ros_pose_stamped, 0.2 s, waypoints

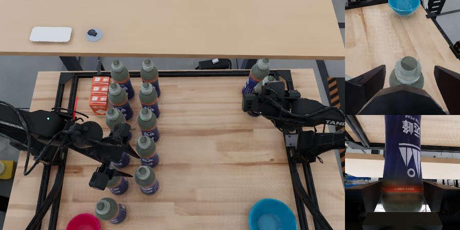R 191 -313 165, 84 5 -54, -7 100 -1, 64. L -96 128 259, -25 -74 -62, -95 32 0, 52. Camera -293 4 1018, 42 1 -91, -1 -100 -1
right_pose: {position: {x: 0.1910, y: -0.3128, z: 0.1654}, orientation: {x: -0.034, y: 0.878, z: 0.011, w: 0.478}}
right_gripper: {position: 0.0637}
left_pose: {position: {x: -0.0960, y: 0.1278, z: 0.2585}, orientation: {x: 0.527, y: -0.730, z: 0.254, w: 0.353}}
left_gripper: {position: 0.0524}

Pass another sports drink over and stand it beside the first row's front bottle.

right_pose: {position: {x: 0.1915, y: -0.3126, z: 0.1703}, orientation: {x: -0.029, y: 0.874, z: 0.014, w: 0.484}}
right_gripper: {position: 0.0223}
left_pose: {position: {x: -0.0963, y: 0.1271, z: 0.2593}, orientation: {x: 0.528, y: -0.731, z: 0.251, w: 0.351}}
left_gripper: {position: 0.0537}
